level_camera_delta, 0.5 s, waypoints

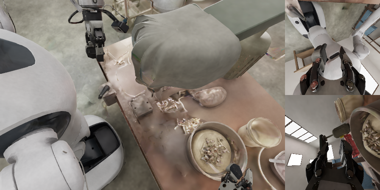R 357 583 -16, 68 8 73, -36 90 24, 35. L -154 405 339, -1 80 -60, 57 -49 -66, 35. Camera 771, 0 90 43, 100 0 0

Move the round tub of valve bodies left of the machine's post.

R521511507518531553499 L510591415492463537499
